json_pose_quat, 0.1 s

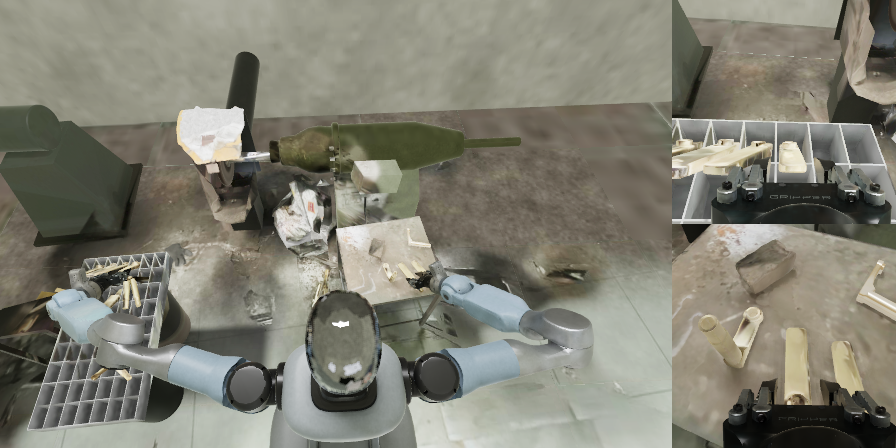R 458 -310 20, 54 28 -79, 46 -89 1, 45. L 500 817 117, 73 -2 -68, 2 -100 5, 46. Camera -150 13 1352, 55 -2 -83, -5 -100 -1
{"right": {"position": [0.458, -0.310, 0.020], "rotation": [0.074, -0.919, -0.227, -0.313], "gripper": 0.045}, "left": {"position": [0.500, 0.817, 0.117], "rotation": [0.019, 0.916, 0.019, 0.399], "gripper": 0.046}}

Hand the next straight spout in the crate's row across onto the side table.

{"right": {"position": [0.457, -0.310, 0.019], "rotation": [0.073, -0.920, -0.228, -0.312], "gripper": 0.046}, "left": {"position": [0.502, 0.817, 0.109], "rotation": [0.019, 0.918, 0.019, 0.396], "gripper": 0.001}}
